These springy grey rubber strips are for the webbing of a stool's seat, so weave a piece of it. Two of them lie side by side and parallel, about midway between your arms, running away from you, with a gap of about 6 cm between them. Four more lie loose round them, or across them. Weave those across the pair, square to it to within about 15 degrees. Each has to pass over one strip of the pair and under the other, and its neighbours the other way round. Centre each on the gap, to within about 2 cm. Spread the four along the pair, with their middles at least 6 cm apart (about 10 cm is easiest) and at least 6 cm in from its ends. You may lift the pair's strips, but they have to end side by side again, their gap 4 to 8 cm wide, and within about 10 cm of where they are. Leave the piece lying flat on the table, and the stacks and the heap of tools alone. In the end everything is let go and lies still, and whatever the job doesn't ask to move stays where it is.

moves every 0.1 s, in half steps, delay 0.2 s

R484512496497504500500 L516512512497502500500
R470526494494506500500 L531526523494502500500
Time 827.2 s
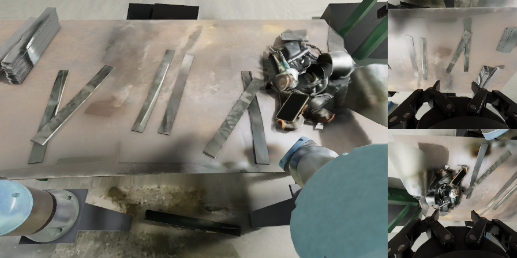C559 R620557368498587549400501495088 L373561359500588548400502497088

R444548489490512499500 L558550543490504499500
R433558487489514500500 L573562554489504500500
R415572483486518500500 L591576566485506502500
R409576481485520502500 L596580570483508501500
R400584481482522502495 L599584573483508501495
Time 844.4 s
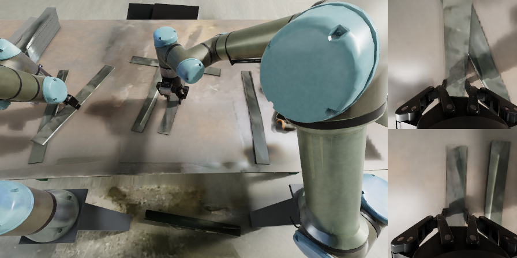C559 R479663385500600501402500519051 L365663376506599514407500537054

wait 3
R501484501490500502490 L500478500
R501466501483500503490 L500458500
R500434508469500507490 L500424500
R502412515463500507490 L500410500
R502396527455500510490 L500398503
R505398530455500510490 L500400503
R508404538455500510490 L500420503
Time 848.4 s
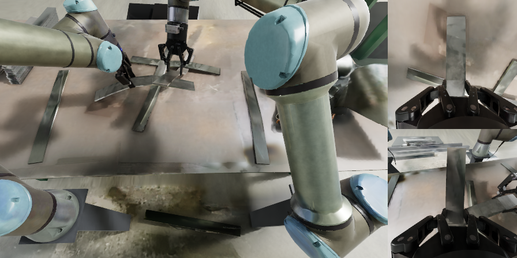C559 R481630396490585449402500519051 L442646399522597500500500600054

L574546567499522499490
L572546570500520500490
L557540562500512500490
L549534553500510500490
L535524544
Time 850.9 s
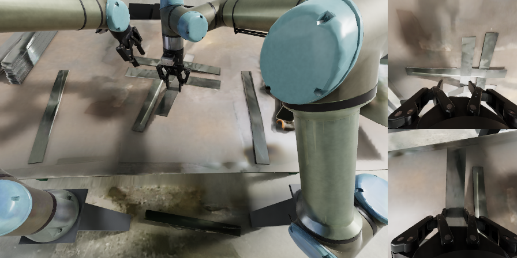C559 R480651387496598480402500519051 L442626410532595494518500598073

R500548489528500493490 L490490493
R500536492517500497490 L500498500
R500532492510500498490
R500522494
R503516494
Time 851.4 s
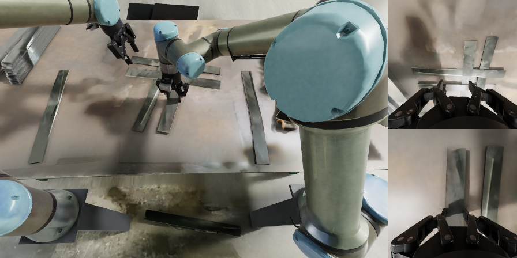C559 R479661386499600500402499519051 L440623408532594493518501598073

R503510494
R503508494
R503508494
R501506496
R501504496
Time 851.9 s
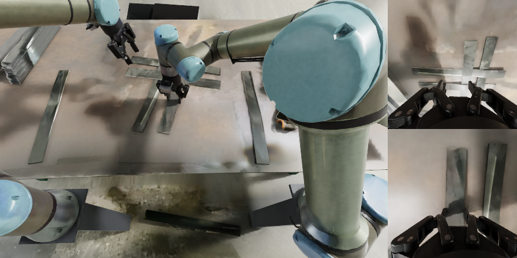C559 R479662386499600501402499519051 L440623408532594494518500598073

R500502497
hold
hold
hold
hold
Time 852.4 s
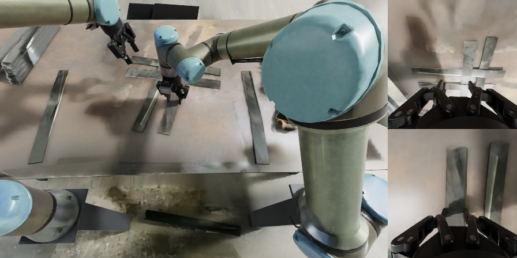C559 R480663385500600500402500519051 L440623408532594494518500598073

R500500500500500500522 L501504493501492501500
R500502500500500500522 L504508484500482503500
R500502500500500500522 L505512474500470506500
R499500501500500500515 L506512473500466508500
R499476501 L507516466502460510500
R499452501 L507518463500454511500
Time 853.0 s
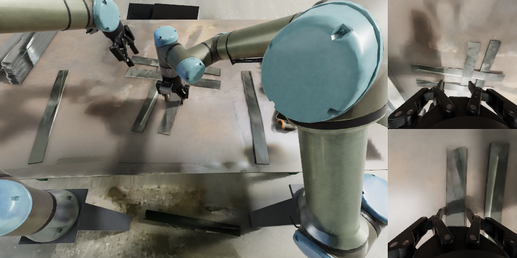C559 R480663385500600500402500519073 L441625405530595499503501600073

R517426494 L508520456499448510500
R531414488500498500500 L510520454498444511500
R577428468500496500500 L510522452495444512500
R606448454500492500500 L511522453495442512500
R634462442501492501500 L510522452495444512500
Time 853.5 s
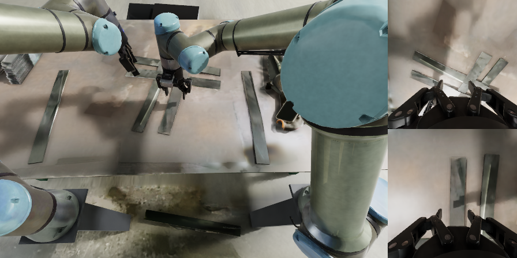C559 R484649383500600499402500518073 L443629395520598508464500593073

R634460442501492501500 L511522450495442512500
R637462441501492501500 L510522452492444512500
R635462443500492500500 L510522452490442510500
R637462441500492500500 L510522452490444507500
R635462440500492500500 L511520450490444507500
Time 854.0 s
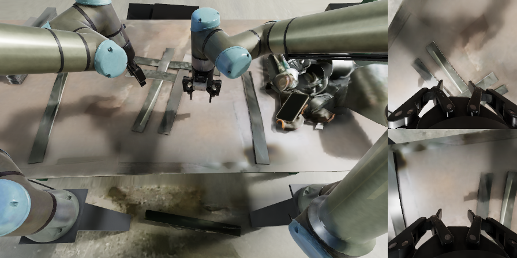C559 R515642369500600500401500511073 L446633384508599509427500569073

R637462439503492500500 L510520454490448507500
R635464440503492500500 L507518457490452507500
R638464440500492500500 L506518464492458503500
R637464439500492500500 L505514469493464502500
R625466445500492500500 L505512474493472502500
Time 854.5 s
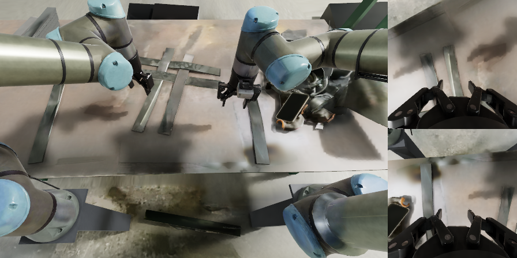C559 R548633354500600500400500505073 L448637374501600503405500532073

R613470449500494500500 L504510479494478503500
R586478463500494500500 L501508487496488502500
R565482471 L500506494
R531492485 L497504497
R514496494 L499504499
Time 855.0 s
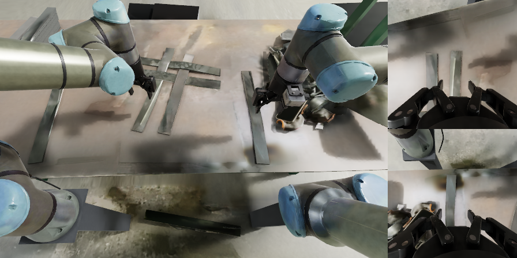C559 R568627345500600500400500500073 L449638371500600500402500520073

L499504499
hold
hold
hold
R500522514503500500500 L497518494
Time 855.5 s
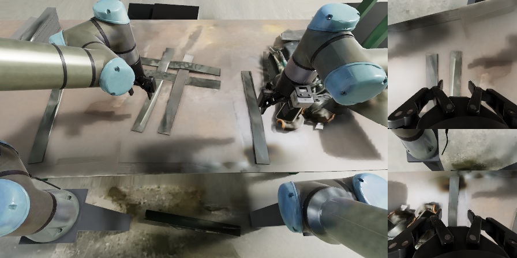C559 R570627344500600500400500500073 L449639370500600499402500520073

R500542527506500500500 L495534490
R502572548508502500500 L495556485
R502586559511502500500 L497566483
R502600568511502500500 L495570482
R501600566514502500500 L494568483
R502594562511502500500 L495556485
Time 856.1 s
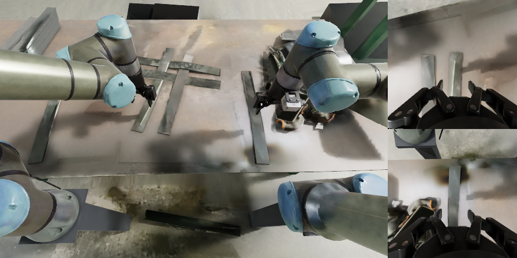C559 R570642355500600507400500501073 L447651367500600499402500520073

R502586557511502500500 L495550487
R503564541507500498500 L498534493
R501548525 L500528497
R502532510 L501520499
R500530503 L501522499
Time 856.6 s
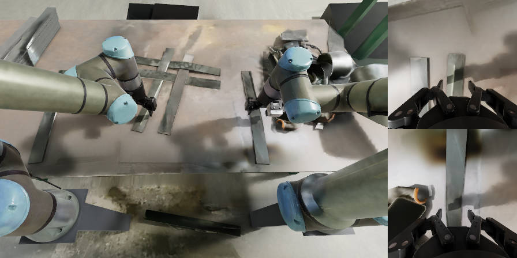C559 R570659366501599515400500502073 L446661365500600499402500520073

R500520500501500501493 L501514499501500499493
R500510500501500501493 L503508500500500500493
R500504500500500500487 L501502501500500500486
R500502500500500500493 L501500501500500500493
R500502500500500500484 L501500501501500499484
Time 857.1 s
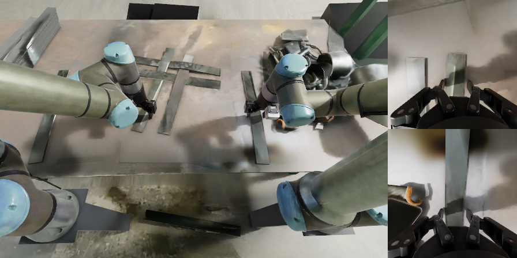C559 R570663367500599515400500502065 L446664365500600499402500520066

R499500501500502500491 L501500501500500500491
R500500500500500500460 L501500501500500500460
R500500500500500500460 L500500500500500500460
R500500500500500500460 L500500500500500500460
R500500500500500500460 L500500500500500500460
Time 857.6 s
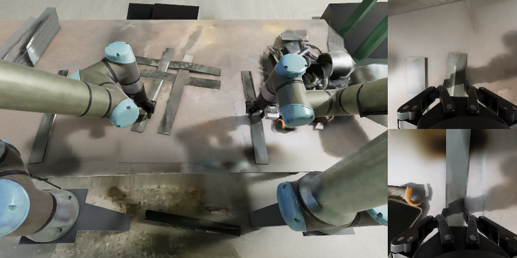C559 R570663367500599515400500502051 L447664365500600500402500520049

hold
hold
hold
hold
hold
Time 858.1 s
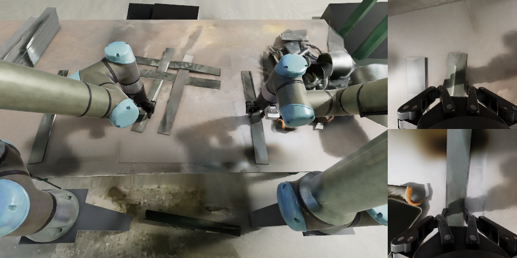C559 R570663367500599515400500501050 L447664365500600500402500520049

R500480500 L500476503493500502490
R500458500 L502450504483500503490
R501424501 L505414513472500507490
R500406503 L505398518468500505490
R500396503 L505388530465500505490
R500398503 L505392535465500505490
R500418503 L508414535472500507490
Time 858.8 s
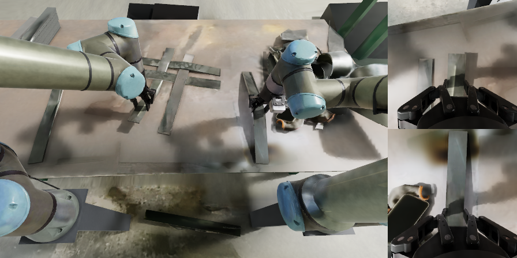C559 R570648366500599515400500502050 L447647367496598480402500520049

R499436504 L507434528479500505490
R499468501 L503468514490500502490
R499484501 L500486508
hold
hold
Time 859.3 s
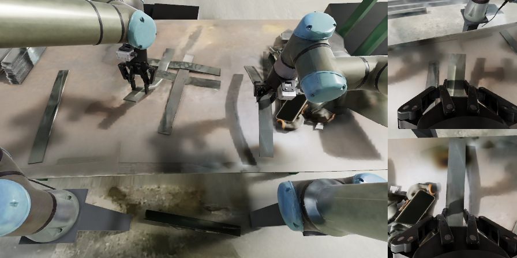C559 R570636366500599515400500502050 L448634373493594465402500520049

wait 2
R483498492500492500490
R467496483500482500490
R438492467500464500490
R423490456500454500490
R405490444500444500490
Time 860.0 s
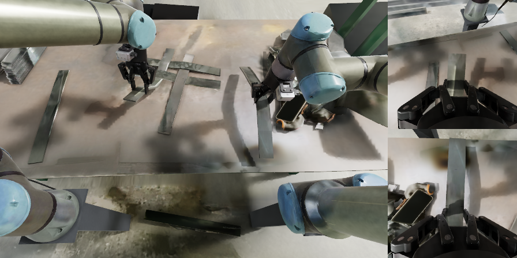C559 R565635364499599515400500492050 L448634373493594466402500520049

R399490441500442500490
R392490446500438500490
R391492450500438500490
R383504467500438500490
R375512479500438500490
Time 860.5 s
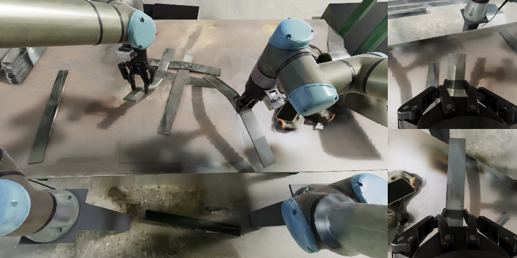C559 R542633352492599513414500449050 L448634373493594466402500520049

R370524507500440500490
R369530520500444500490
R374540541500450500490
R377544550500454500490
R385548562500458500490
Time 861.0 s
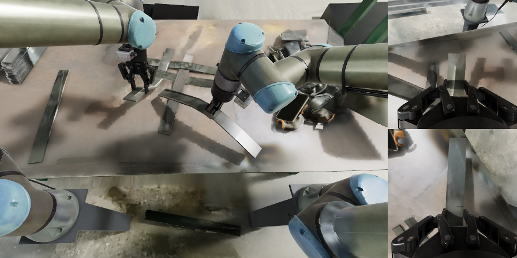C559 R514638352488599508445500416050 L448634373493594466402500520049

R388548568500460500490
R403544571500468500490
R418540571500474500490
R435538576500482500490
R441538581500484500490
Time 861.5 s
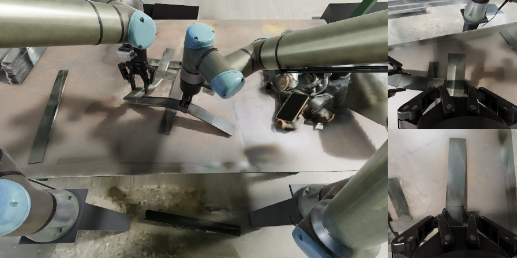C559 R490648367486599504471500404050 L448634373493594466402500520049

R448538585500488500490
R452536584500490500490
R464530571500492500490
R474524558
R483520547
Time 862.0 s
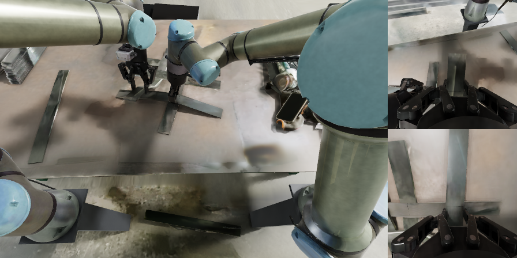C559 R478655385485599503480500402050 L448634373493594466402500520049

R486520547
R489518544
R492518541
R495512526500498500523
R499508513500500500523
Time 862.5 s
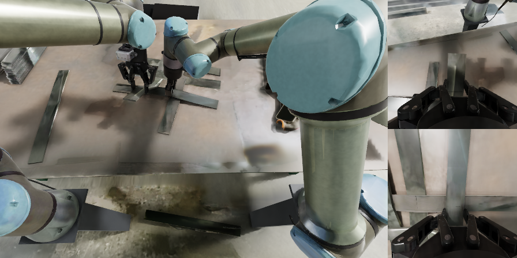C559 R475659395485599503481500402050 L448634373493594466402500520049

R501504501499500499523 L498518490507500498490
R501504501499500499516 L496538480513500498490
R506480500 L495568470523500496490
R511456500 L495582468527500495490
R524426495502500504500 L493592469534500493490
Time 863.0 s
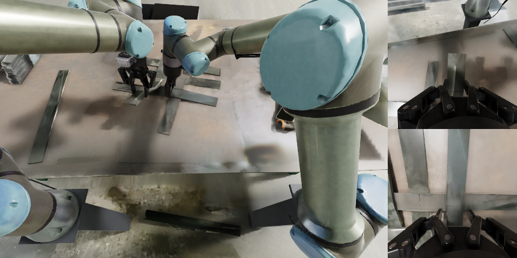C559 R474659396485599503482500402073 L448640370494596472402500520049

R529414492502500507500 L495592476534500493490
R554400477503500514500 L498576485531500493490
R568390468502500518500 L498560490527500495490
R578390463504502523500 L498542493517500497490
R570396469504502520500 L498534496510500498490
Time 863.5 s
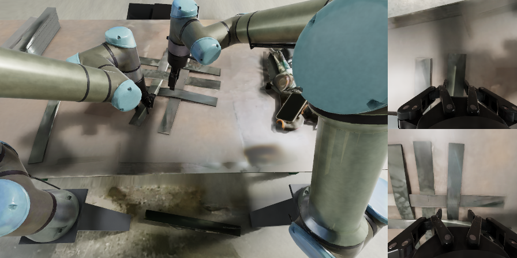C559 R483640393478598504482500402073 L447659365499600495402500520049

R554422477505500515500 L500520497
R540440483503500511500 L499510499
R521474489500500506500
R510488495
hold
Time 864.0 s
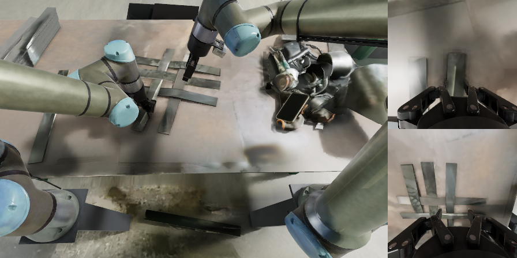C559 R495623388467594507481500402073 L447663365500600500402500520049

hold
hold
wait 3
R496502496500508500500 L500502497500500500524
R491506489500516497500 L501502499500500500524
R487510479500526494500 L500502500500500500524
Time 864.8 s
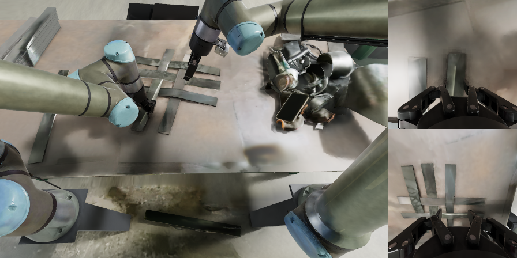C559 R495623388467594506481500402073 L447663365500600500402500520049

R485510475498530493500 L501500501500500500519
R482512472497536492500 L501474501501500499507
R479512470497540492500 L501452501
R476516464495546490500 L487426505501510499500
R473516461494550492500 L472422509500522500500
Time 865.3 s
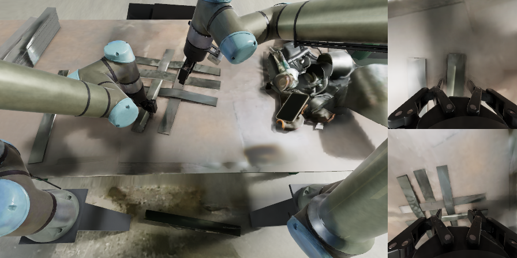C559 R492626382475596512457500410073 L446660365500600500402500520072

R473520458494552492500 L436436519500548500500
R472518460494552492500 L410456526500566500500
R472520460491554492500 L389472531501582499500
R472518460490554493500 L386474528501584499500
R473520458490554493500 L385476529500586500500
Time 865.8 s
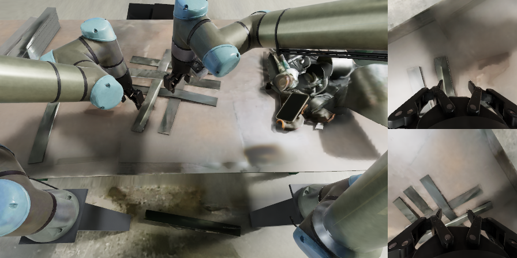C559 R486629374487598515425500434073 L432647369500600500416500555072

R473518458491552495500 L386476528500584500500
R472520457490552493500 L386474531500586500500
R472518457490552496500 L386472531501584499500
R470518459490552496500 L385472532500586500500
R473518458489554498500 L385472532501584499500
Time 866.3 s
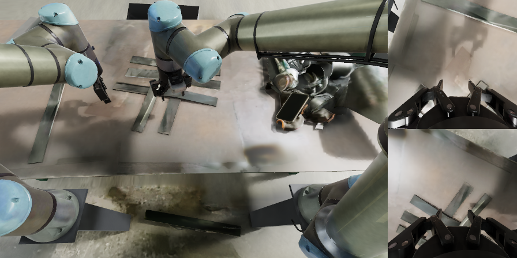C559 R480634364497599510405500470073 L406642375500600499469501595072

R475518463490548499500 L385472532500586500500
R478516465490542499500 L385474529500584500500
R479512472493534502500 L385474529500586500500
R482510475493530502500 L384476531501584499500
R487510479494524500500 L384476531500586500500
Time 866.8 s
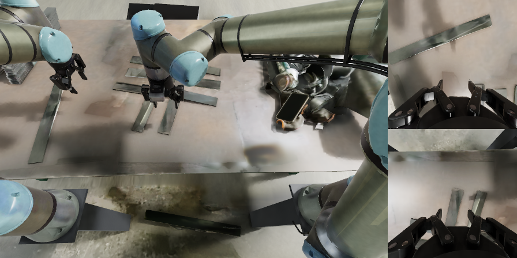C559 R475637356500600503400500505073 L380636382500600500535500594072

R488510481496520499500 L386476531500584500500
R491506489497512500500 L385476529500586500500
R496502496 L385476529500584500500
L395478528500578500500
L405478526500570500500
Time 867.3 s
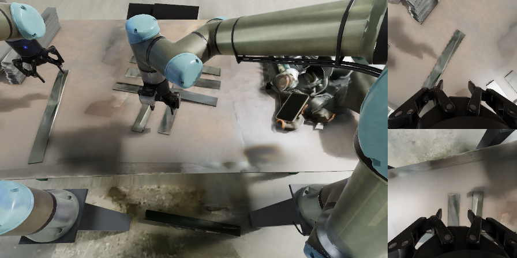C559 R472638353500600500402500519073 L354631389500600500586500552072

L428484518500552500500
L445488515500538500500
L475496507500518500500
L487498505500508500500
hold
